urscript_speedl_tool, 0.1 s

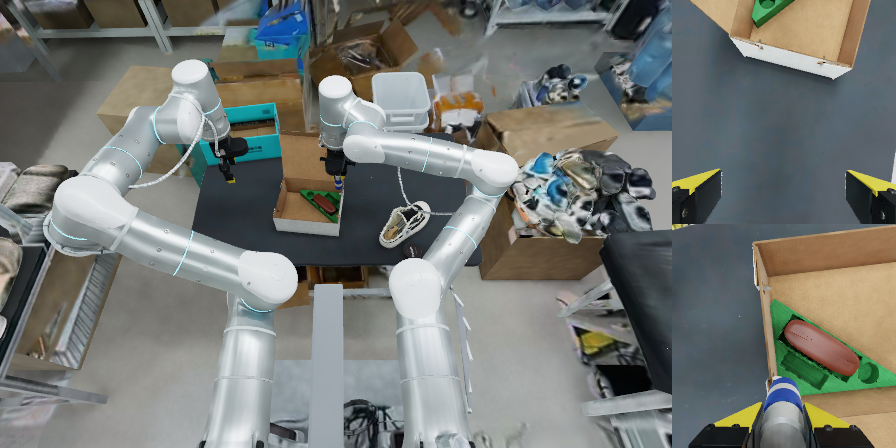R -15 1077 896, 0 100 0, -97 0 23, 27. L -409 996 857, 0 100 0, 12 0 -99, 85. Camera 1266, -2 85 53, 100 2 0

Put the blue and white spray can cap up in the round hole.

speedl(in_tool([0.012, 0.042, -0.001, -0.02, 0.00, -0.04]), a=5) # right
rq_move(255) # right
speedl(in_tool([0.000, 0.000, 0.000, 0.00, 0.00, 0.00]), a=5) # left
rq_move(1) # left
